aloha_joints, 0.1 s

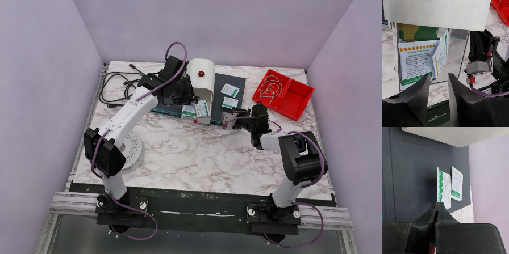R joints 14 101 40 39 -25 -71, 434 -149 93, 69 62 -37, 57 -15 81, 1. L joints -32 103 104 -52 5 -43, 370 39 247, 49 -41 -77, 5 -87 49, 25. Camera -143 15 1004, 46 3 -89, 6 -100 0
[-0.552, 1.792, 1.819, -0.912, 0.094, -0.753, 0.29, 0.251, 1.763, 0.693, 0.674, -0.443, -1.237, 0.02]

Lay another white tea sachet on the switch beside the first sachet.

[-0.549, 1.795, 1.814, -0.900, 0.069, -0.766, 0.29, 0.255, 1.799, 0.676, 0.702, -0.495, -1.245, 0.00]
